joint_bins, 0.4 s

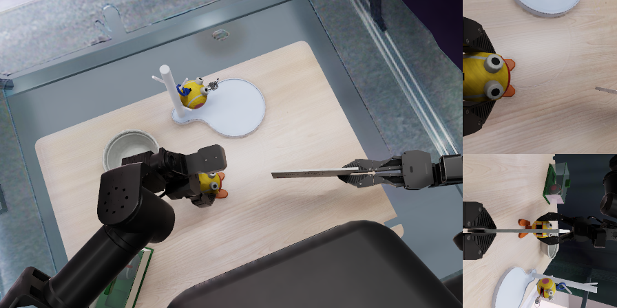R joints 8 -76 70 -73 -32 -71 16, 190 -287 122, 37 86 -36, 93 -36 8, 4. L joints -25 31 -62 -113 -33 51 -74, 299 7 61, -5 -31 -95, -98 21 -2, 56. Camera 146 8 904, 23 -10 -97, -38 -92 0

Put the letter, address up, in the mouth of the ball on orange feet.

129 124 144 92 64 152 163 0 128 128 128 128 128 128 128 94
